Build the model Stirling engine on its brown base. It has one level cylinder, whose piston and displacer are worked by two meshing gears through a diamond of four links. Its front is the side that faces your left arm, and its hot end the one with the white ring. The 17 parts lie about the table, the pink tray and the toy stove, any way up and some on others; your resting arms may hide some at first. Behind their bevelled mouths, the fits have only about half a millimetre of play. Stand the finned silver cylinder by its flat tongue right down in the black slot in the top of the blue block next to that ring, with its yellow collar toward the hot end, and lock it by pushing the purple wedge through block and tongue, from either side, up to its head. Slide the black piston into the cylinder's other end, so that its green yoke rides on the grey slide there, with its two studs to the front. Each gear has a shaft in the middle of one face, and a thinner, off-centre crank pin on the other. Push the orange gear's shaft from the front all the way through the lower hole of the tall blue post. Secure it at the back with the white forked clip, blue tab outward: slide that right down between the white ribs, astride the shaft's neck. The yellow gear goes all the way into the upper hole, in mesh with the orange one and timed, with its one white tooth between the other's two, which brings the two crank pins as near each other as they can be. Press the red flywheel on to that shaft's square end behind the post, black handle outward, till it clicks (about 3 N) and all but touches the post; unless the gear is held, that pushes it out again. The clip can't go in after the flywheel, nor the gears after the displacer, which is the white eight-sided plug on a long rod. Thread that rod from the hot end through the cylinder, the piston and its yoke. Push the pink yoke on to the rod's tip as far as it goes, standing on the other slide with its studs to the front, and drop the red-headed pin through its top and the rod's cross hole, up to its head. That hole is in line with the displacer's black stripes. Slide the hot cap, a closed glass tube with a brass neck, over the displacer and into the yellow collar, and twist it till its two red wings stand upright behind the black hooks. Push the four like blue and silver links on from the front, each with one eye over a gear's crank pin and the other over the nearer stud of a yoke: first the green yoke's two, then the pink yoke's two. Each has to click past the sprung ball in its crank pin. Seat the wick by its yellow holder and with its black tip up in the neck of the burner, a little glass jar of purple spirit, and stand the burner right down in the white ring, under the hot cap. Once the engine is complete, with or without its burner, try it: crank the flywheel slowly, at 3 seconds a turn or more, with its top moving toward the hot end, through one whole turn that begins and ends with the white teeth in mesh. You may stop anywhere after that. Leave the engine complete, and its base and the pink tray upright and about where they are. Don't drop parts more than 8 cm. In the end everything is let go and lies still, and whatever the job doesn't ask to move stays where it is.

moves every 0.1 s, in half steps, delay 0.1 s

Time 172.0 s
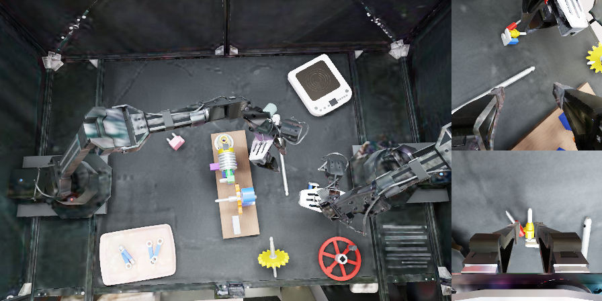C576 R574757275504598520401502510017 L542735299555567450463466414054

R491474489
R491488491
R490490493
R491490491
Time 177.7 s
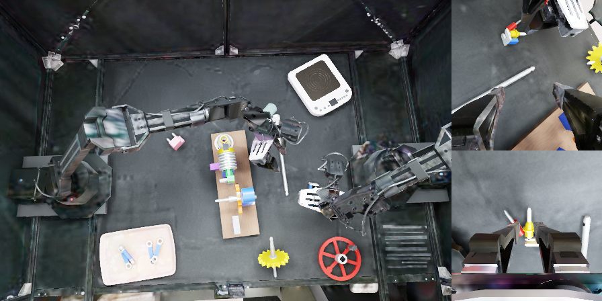C576 R574757276504598520401501512017 L542735299555567450463466414054

R493476486
R491490489
R491492489
R491494491
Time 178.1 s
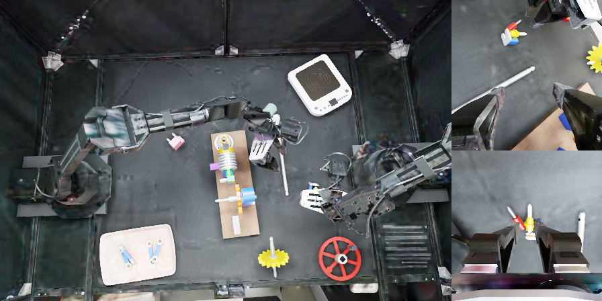C576 R574753275504598520401502512017 L542735299555567450463466414054

R493494491
R494496494
R496498494
R498498498
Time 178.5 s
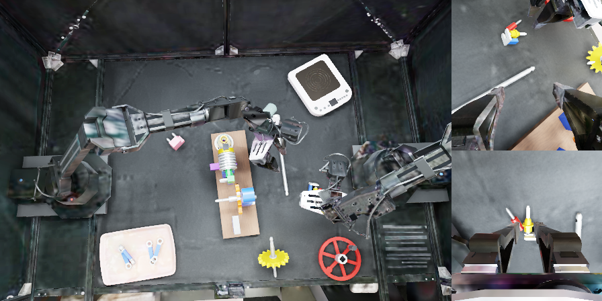C576 R573752274503598520401501511017 L542735299555567450463466414054

hold
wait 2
R498516502500500500507
R498532506500502500507
R501534508
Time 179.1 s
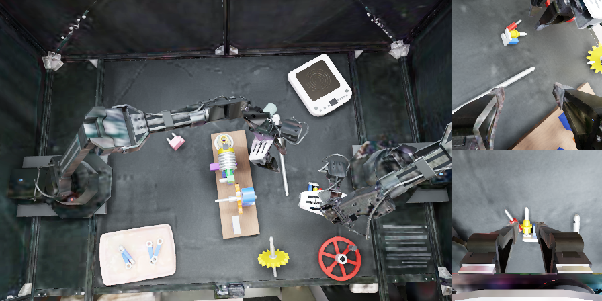C576 R572753273502598519400500510022 L542735299555567450463466414054

R507534512
R509532517
R509530517504504498500
R509528517504506498500
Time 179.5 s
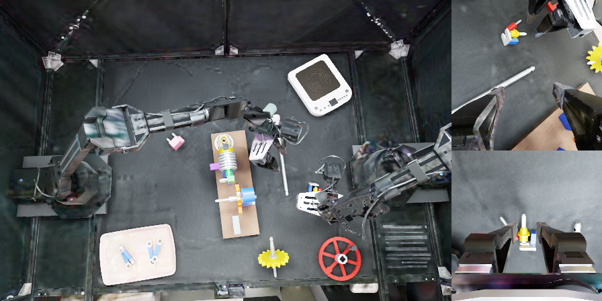C576 R571758273501598519400499509024 L542735299555567450463466414054

R509524515
R511524515
R511524515
R511522515
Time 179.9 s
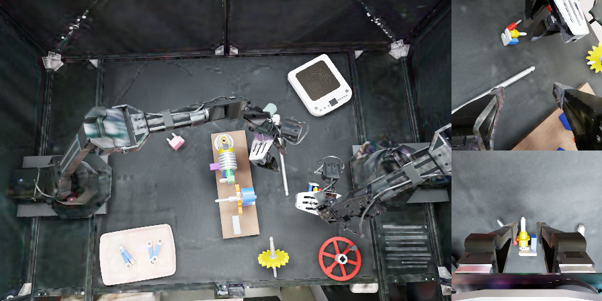C576 R571761274501598519400499510024 L542735299555567450463466414054

R511514513
R511510513
R511508513
R511508513
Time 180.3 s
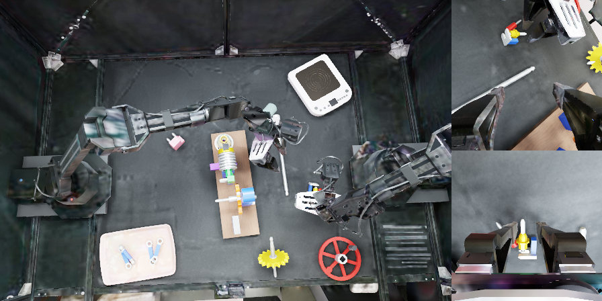C576 R571762274501598519400499510024 L542735299555567450463466414054

R511508511
R511508511
R507506509
R504504506
R502502504
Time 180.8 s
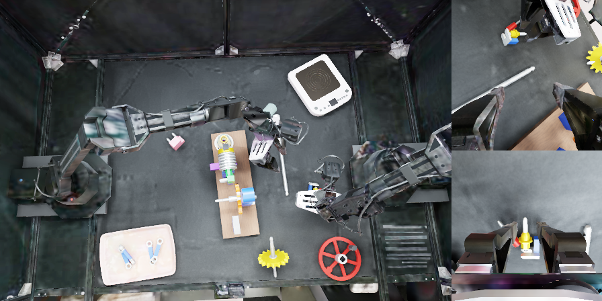C576 R572763275502598520401500511024 L542735299555567450463466414054

hold
hold
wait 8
R500500498500500500476
R502500500500500500476
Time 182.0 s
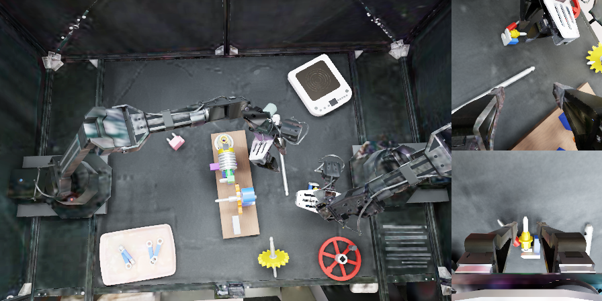C576 R572763276502598520401500511017 L542735299555567450463466414054

R500500498500500500489
hold
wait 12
R500500500498500500523
R500500500498500500523
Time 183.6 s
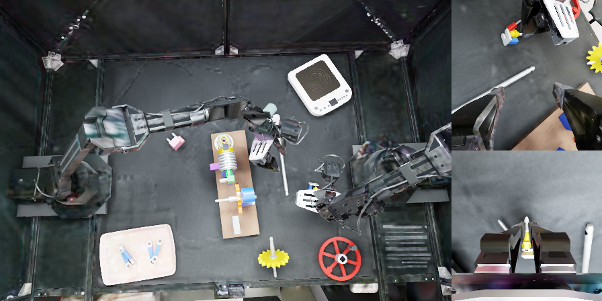C576 R572763276503598520401500512005 L542735299555567450463466414054

R500500500500500500516
hold
hold
hold
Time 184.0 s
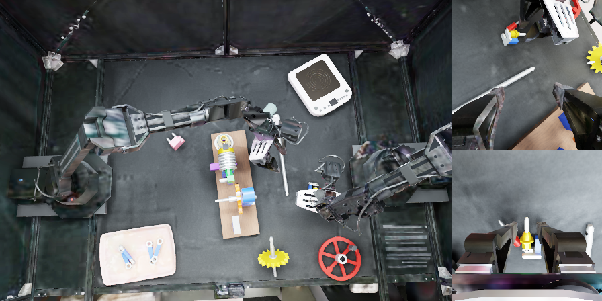C576 R573763276503598520401500512024 L542735299555567450463466414054

hold
R500478496
R499456492
R493438486
R489432481
R491454483
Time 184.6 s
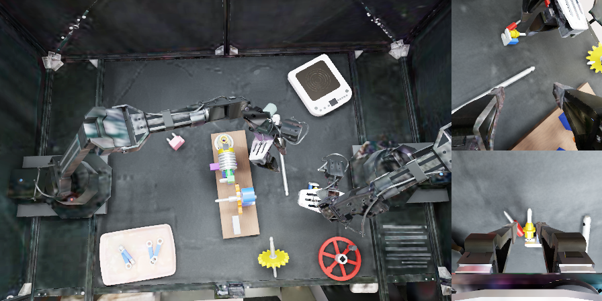C576 R573757276504598521401502512024 L542735299555567450463466414054

R491476487
R491488489
R491492491
R491492491
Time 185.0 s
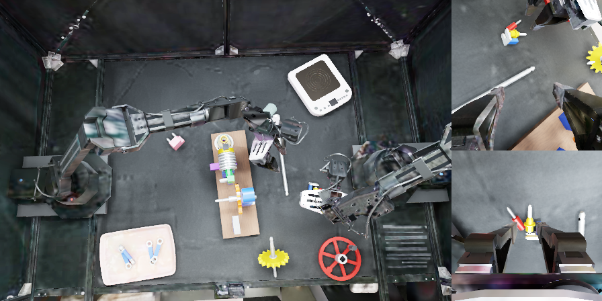C576 R574753275504598521401502513024 L542735299555567450463466414054

R491492491
R492494493
R494496496
hold
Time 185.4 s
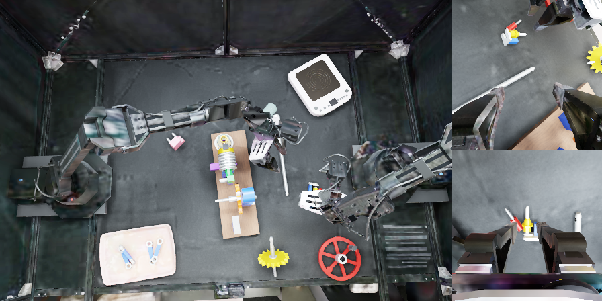C576 R572752274503598521401501512024 L542735299555567450463466414054

hold
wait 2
R500518504
R499532508500502500500
R503534510
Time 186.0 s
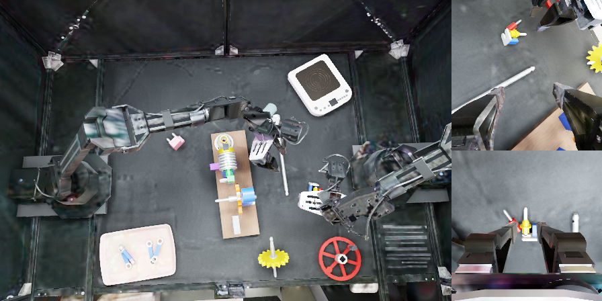C576 R572753273502598520401499512024 L542735299555567450463466414054

R507534512
R507534514502506498500
R509532517502506498500
R509528517502506498500
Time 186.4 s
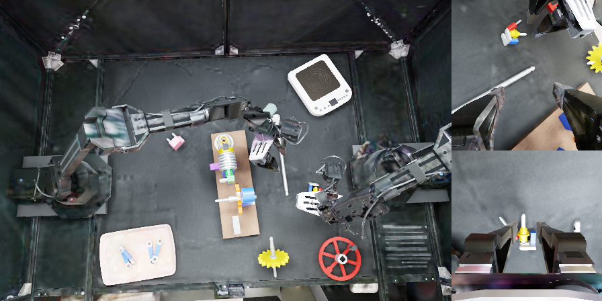C576 R571758273501598519401499511024 L542735299555567450463466414054

R509524517502506496500
R509524515502506496500
R509524513
R511522515
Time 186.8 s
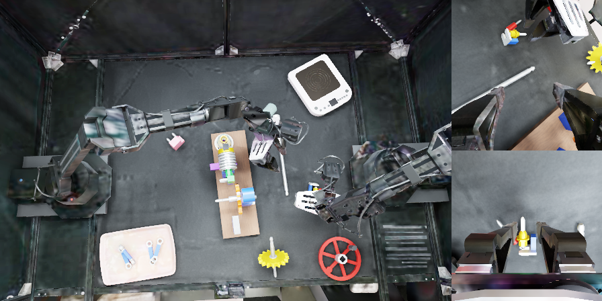C576 R571761274502598519401499513024 L542735299555567450463466414054

R511516515
R511512513
R511510513
R511508511
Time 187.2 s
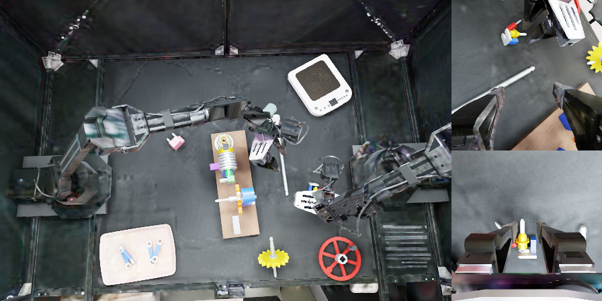C576 R571762274502598519401499513024 L542735299555567450463466414054

R509508511
R511508513
R509506509
R504504504
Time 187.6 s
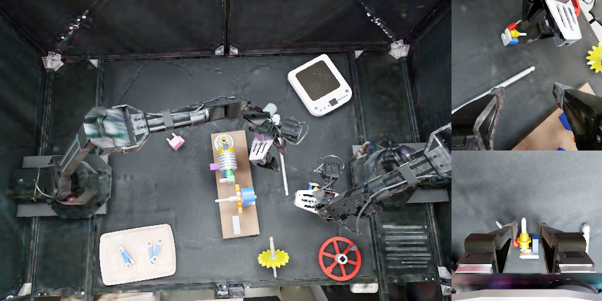C576 R572763275503598520401500514024 L542735299555567450463466414054

hold
hold
hold
R500500500500500500476
R500500500500500500476
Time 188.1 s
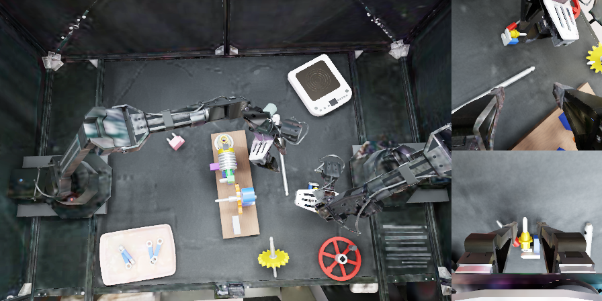C576 R572763276503598520401500514017 L542735299555567450463466414054

R500498500500500500489
hold
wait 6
R500500500500500500523
R500500500500500500523
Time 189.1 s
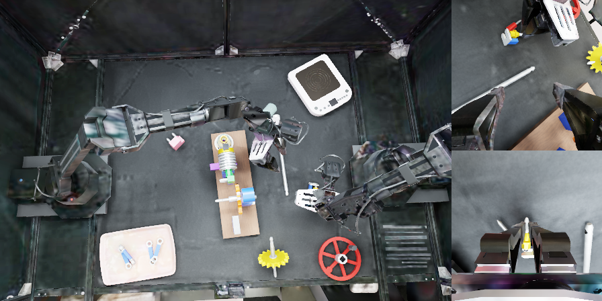C576 R572763276503598520401501514005 L542735299555567450463466414054

R500500500500500500516
hold
hold
hold
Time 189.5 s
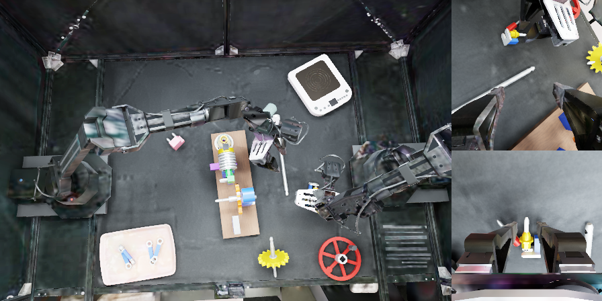C576 R572763276503598520401501514024 L542735299555567450463466414054

hold
R498478496
R499456490
R497440486
R491436479
R491456481
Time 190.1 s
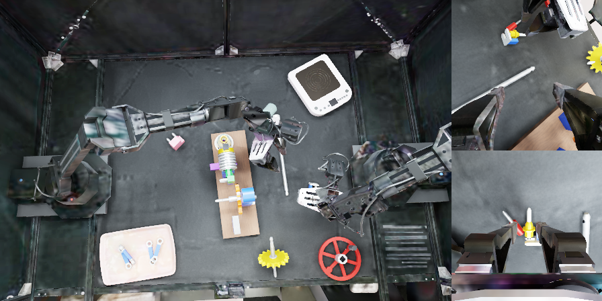C576 R573756276505598521401501516024 L542735299555567450463466414054

R491478487
R491492489
R491494489
R491494489
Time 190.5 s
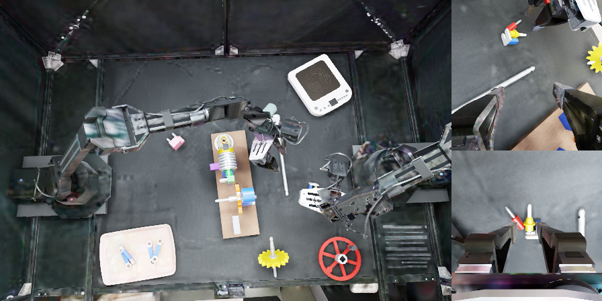C576 R573753275505598521401502516024 L542735299555567450463466414054

R491494491
R493496491
R496498496
hold
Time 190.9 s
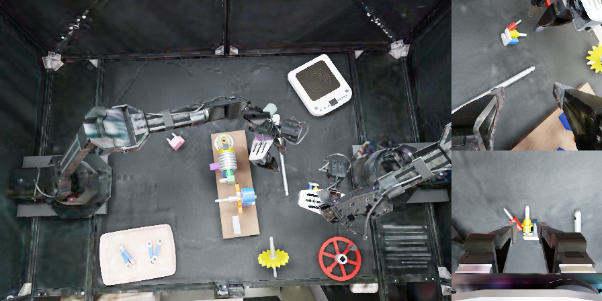C576 R572752274504598520401501515024 L542735299555567450463466414054

hold
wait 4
R502518504
R502532506500504502500
R503532510
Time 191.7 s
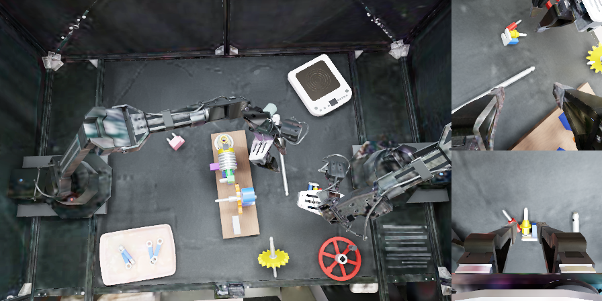C576 R571753274503598520401500515024 L542735299555567450463466414054

R507534512
R507530514500506498500
R507528512500506498500
R509526513500506498500
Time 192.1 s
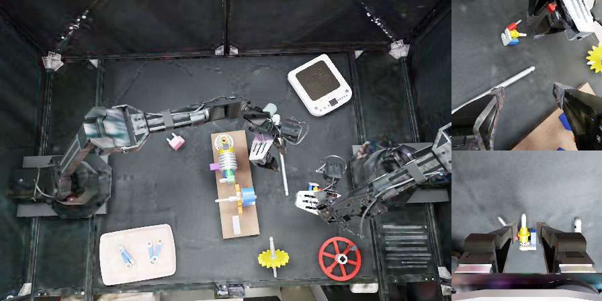C576 R571758274502598519401499515024 L542735299555567450463466414054

R509522511
R509522513
R509522513
R511520515
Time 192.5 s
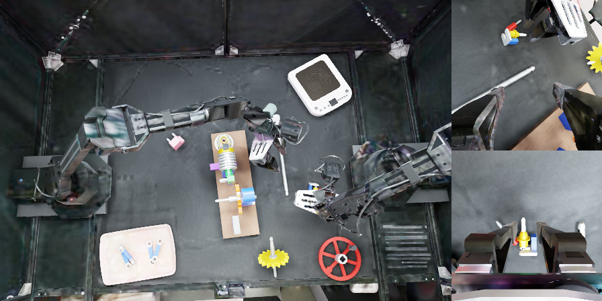C576 R571761274502598518401499516024 L542735299555567450463466414054

R509514513502504498500
R509508511
R511506511
R511506511
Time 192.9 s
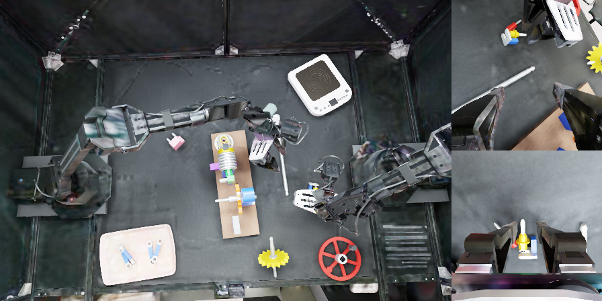C576 R571763275502598519401499516024 L542735299555567450463466414054

R511506509
R509506509
R506504506
R506504506
hold
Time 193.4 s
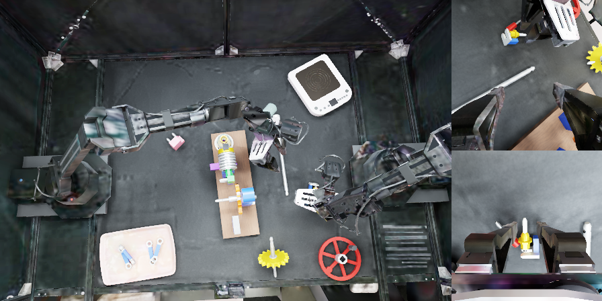C576 R572763276503598519401500517024 L542735299555567450463466414054

hold
hold
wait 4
R500500500500500498476
R500500500500500500476
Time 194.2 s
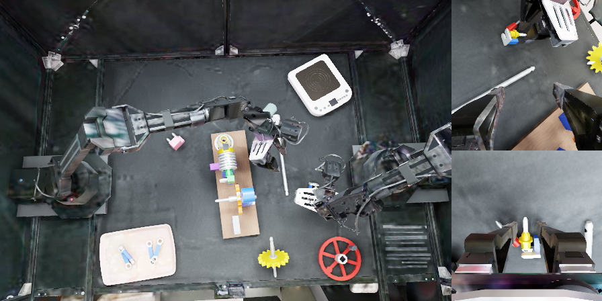C576 R572763276503598519402500517018 L542735299555567450463466414054

R502500500500500500489
hold
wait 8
R500500500500500498522
R500500500500500498522
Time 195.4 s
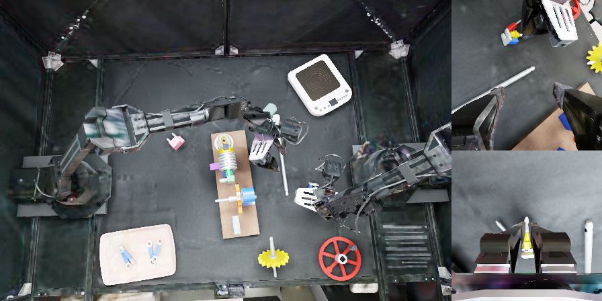C576 R572763276503598519402500518005 L542735299555567450463466414054

R500500500500500500516
hold
hold
hold
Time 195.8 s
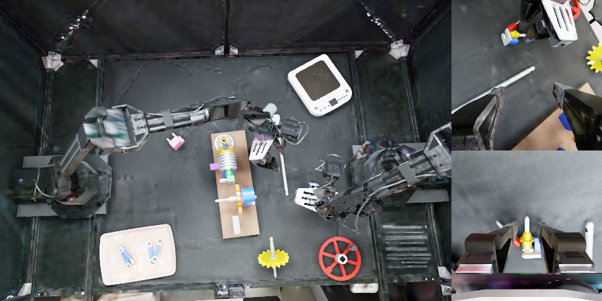C576 R572763276503598519402500518023 L542735299555567450463466414054

hold
R498478496
R499456492
R495438486
R491434481
R491454485
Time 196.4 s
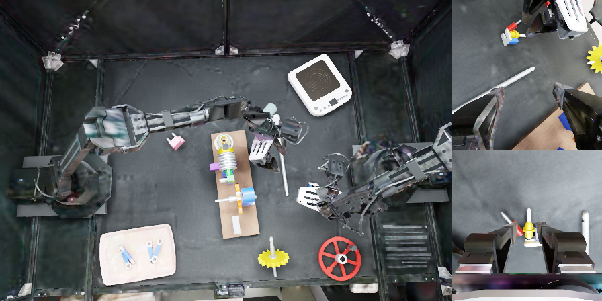C576 R573755275504598520402501519023 L542735299555567450463466414054

R493478489
R493490491
R493494491
R493494491
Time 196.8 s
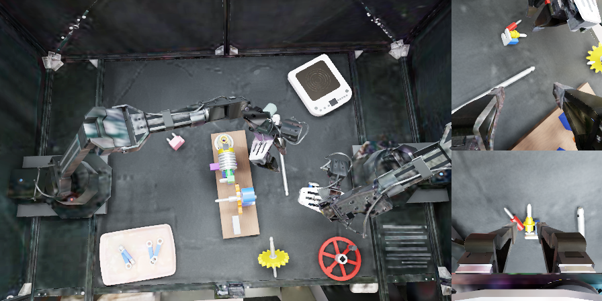C576 R573753275505598520402501519023 L542735299555567450463466414054

R491494491
R492494493
R496496496
hold
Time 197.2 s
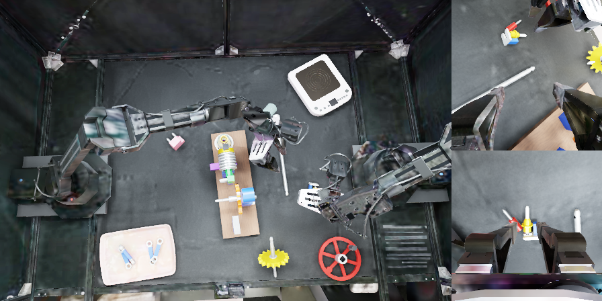C576 R572752274504598519402500518023 L542735299555567450463466414054

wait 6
R498500500500502500500
R498498500500506498500
hold
hold
hold
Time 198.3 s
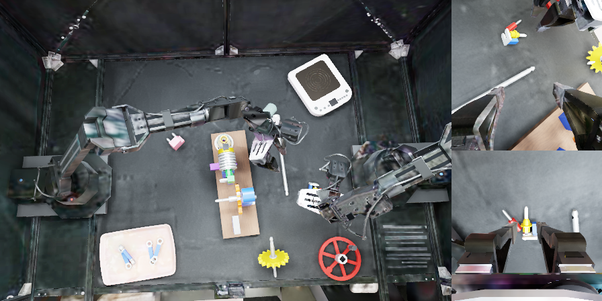C576 R571751274504598519402500519023 L542735299555567450463466414054

hold
hold
hold
hold
hold
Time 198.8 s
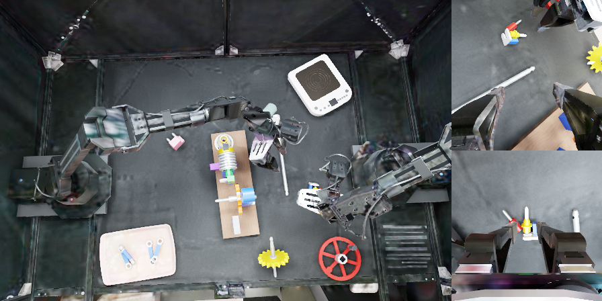C576 R571752274504598519402500520023 L542735299555567450463466414054

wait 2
R500518504
R502532506
R503534508
R507532511
R509530511
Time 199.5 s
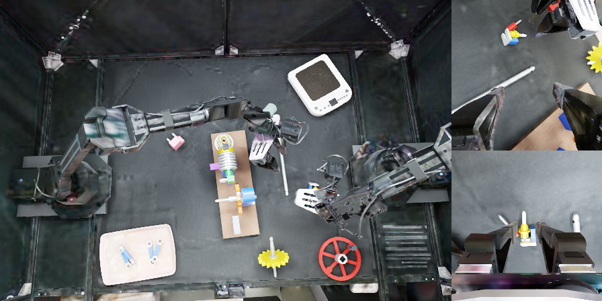C576 R570756274504598518402500520023 L542735299555567450463466414054

R511528511
R509524509
R509522509
R511520509
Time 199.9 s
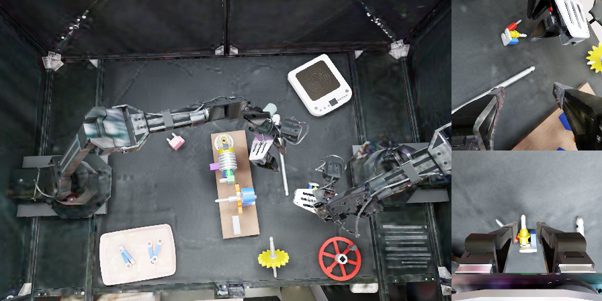C576 R570760274504598518402500520023 L542735299555567450463466414054

R511522511
R511520509
R510512507
R509508509
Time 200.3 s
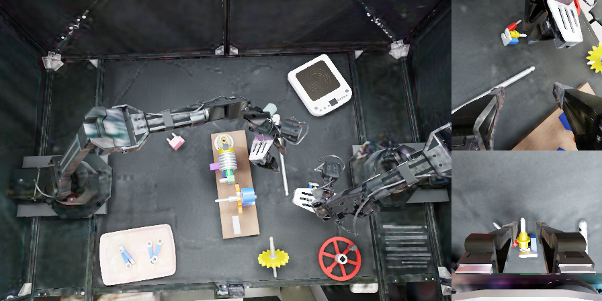C576 R570762275504598518402500520023 L542735299555567450463466414054

R510506507
R512506507
R512504507
R508502505
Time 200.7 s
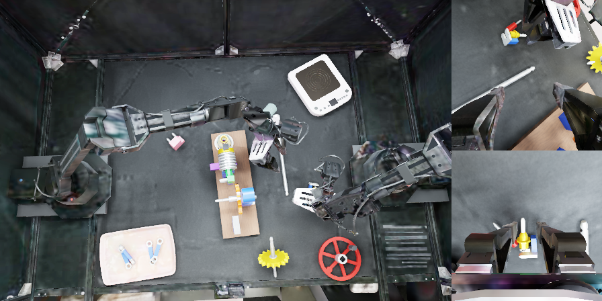C576 R571763275504598519402500520023 L542735299555567450463466414054

R506502502
hold
hold
hold
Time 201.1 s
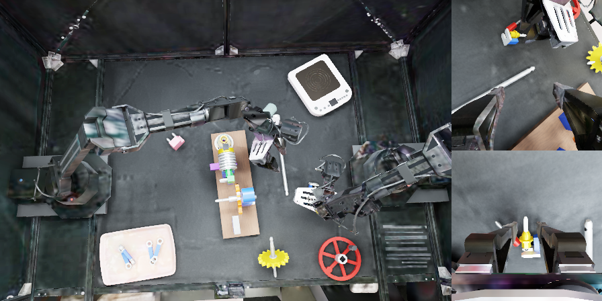C576 R572763276505598519402501520023 L542735299555567450463466414054

hold
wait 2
R498498500500500502476
R500500500500500500476
R500500500500500500489
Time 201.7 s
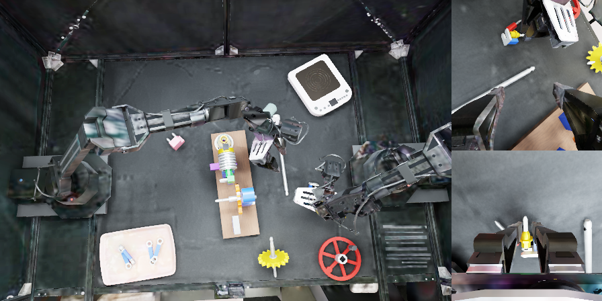C576 R571763276504598519402500520006 L542735299555567450463466414054

hold
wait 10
R500500500500500500524
R500500500500500500524
R500500500500500500517
